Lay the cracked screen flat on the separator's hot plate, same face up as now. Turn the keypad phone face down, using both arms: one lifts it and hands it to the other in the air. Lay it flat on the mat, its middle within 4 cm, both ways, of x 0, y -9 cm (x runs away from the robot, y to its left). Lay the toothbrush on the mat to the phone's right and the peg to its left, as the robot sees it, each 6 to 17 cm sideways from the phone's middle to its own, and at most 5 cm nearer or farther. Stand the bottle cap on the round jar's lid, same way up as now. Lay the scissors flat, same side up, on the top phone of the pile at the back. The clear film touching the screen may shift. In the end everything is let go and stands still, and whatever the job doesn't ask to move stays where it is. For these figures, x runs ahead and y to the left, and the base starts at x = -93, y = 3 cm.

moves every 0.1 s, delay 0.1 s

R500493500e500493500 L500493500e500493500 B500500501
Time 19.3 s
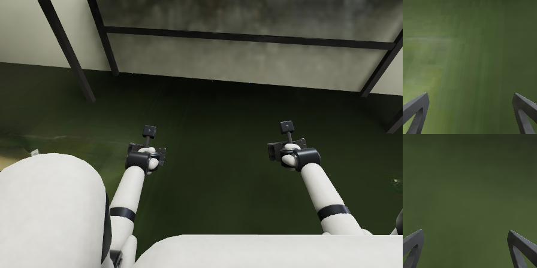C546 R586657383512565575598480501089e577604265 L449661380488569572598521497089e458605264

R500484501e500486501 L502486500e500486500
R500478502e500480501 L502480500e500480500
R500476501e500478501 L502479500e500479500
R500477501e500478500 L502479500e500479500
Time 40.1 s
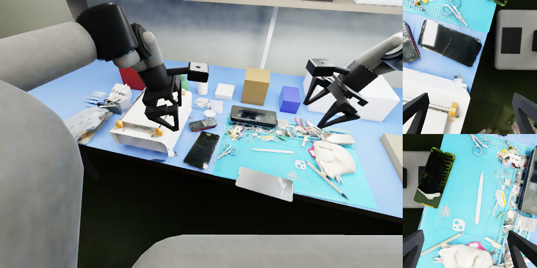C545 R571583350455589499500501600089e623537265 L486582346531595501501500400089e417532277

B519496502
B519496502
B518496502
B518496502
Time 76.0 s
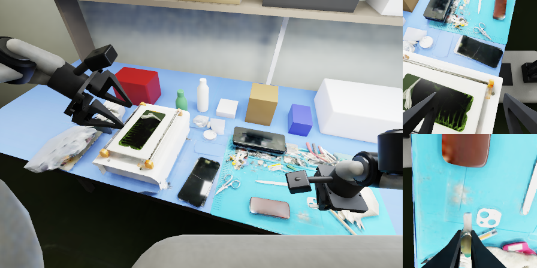C545 R572622298501600499515501599010e610514249 L458575331570571500499501400069e415510245

R491513497
R494507503
R497504504
R499502505
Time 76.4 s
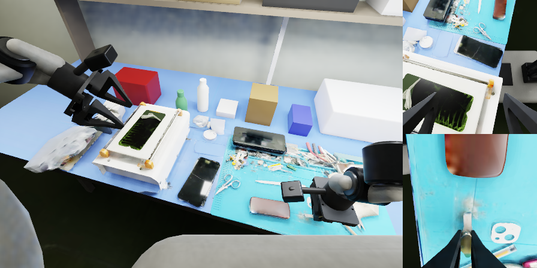C545 R570628295501600498519501598010e611518253 L458575331570571500499501400069e415510245

R498500505
R498498504501500501518
R498497504501500501518
R499497504501500500511e496494503
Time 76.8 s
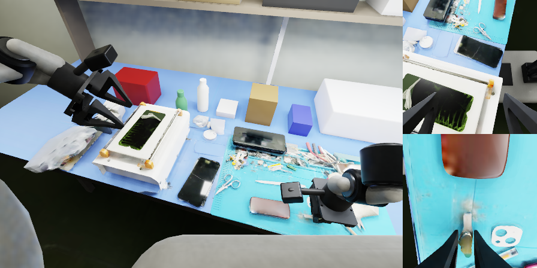C545 R570629295501600498519501598022e611519254 L458575331570571500499501400069e415510245

R498497504e496494503
R498494507
R498494507
R498495506
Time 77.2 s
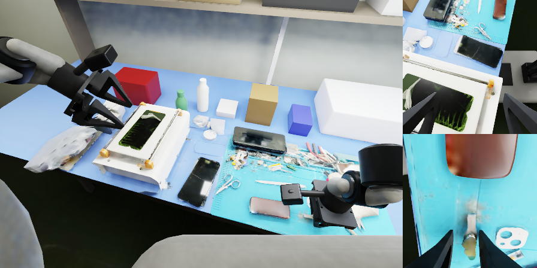C545 R570630294501600497520503598027e610518255 L458575331570571500499501400069e415510245

R498495506
R498495506
R498495506
R498495506
R498495505
R498496505
R498497503
R498497502
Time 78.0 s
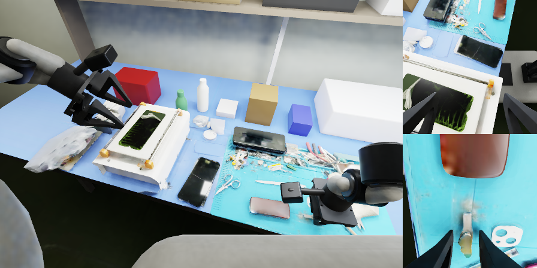C545 R570629295501600499520501598027e610517255 L458575331570571500499501400069e415510245

R498498502
R498498502
R498498502
R498497502
R499497502
R499498501
R499498501
R499498500
hold
R499498501
hold
hold
R499498501
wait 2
R499489500
R500480500
R499468506500502500495
R501462512500505500495
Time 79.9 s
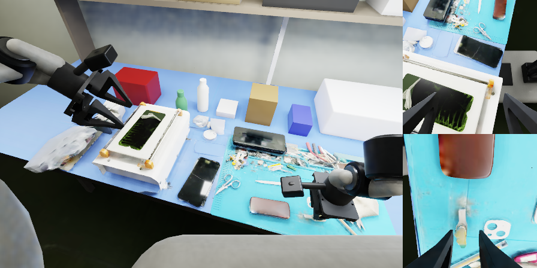C545 R570624297500600499520500598026e610515254 L458575331570571500499501400069e415510245

R499472535500513500500
R498487551499519500500
R497501556499520499500
R496505550497520500500
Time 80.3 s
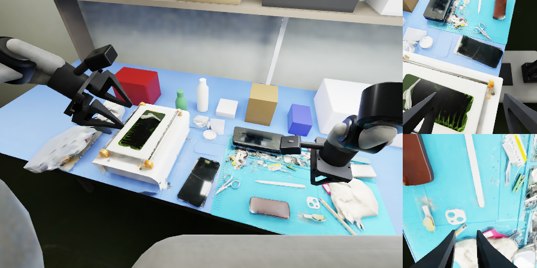C545 R569613318500600502543498590022e608516261 L458575331570571500499501400069e415510245

R495508544497517500500
R497509540499514500500
R496518520498508500500
R499523506498504500500
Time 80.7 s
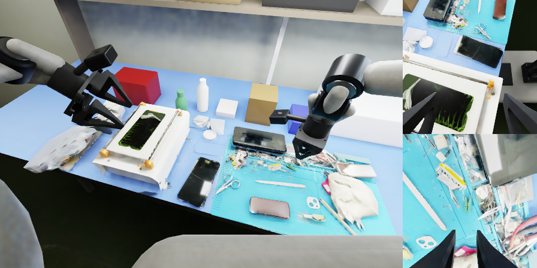C545 R568615335500600502561499580022e604524275 L458575331570571500499501400069e415510245

R500520498
R501515498
R501508500
R501504500
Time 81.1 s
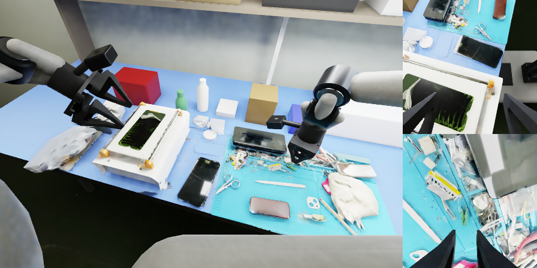C545 R568621334500600499562501579022e603528278 L458575331570571500499501400069e415510245

R502502500
R501501499
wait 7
R500508498500499499500
R499515496
R499518496
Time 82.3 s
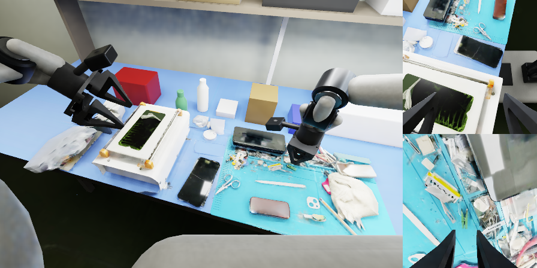C545 R568624334501600500561500579022e603529278 L458575331570571500499501400069e415510245

R500516497
R500511500
R500508501
R501505501
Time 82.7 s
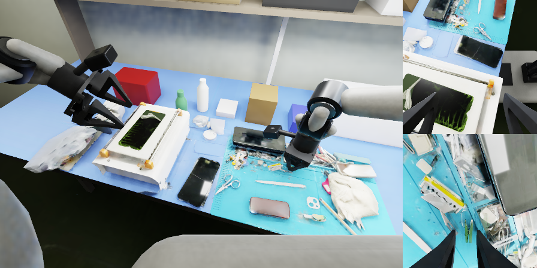C545 R568629333500600499561501579022e603532279 L458575331570571500499501400070e415510245

R501504501
R501502500500499500495
R501501500500499500495
R501500500500499500492
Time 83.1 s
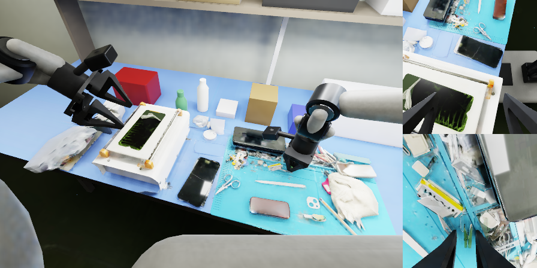C545 R568630333501600499561500579019e603533279 L458575331570571500499501400070e415510245

R501500500500499500493
R501500500500499500494
R501500499500500500495
R501499499500500500495
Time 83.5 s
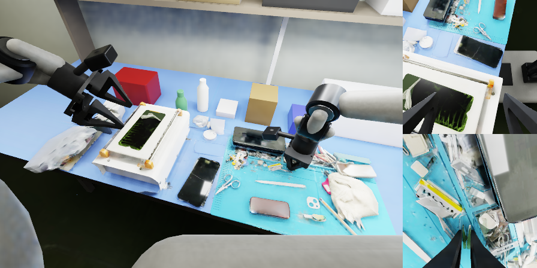C545 R568630334501600500560500580008e603533279 L458575331570571500499501400070e415510245

R500500498499500500495
R500500499499500500495
R500500499499500500495
R500499499500500500506
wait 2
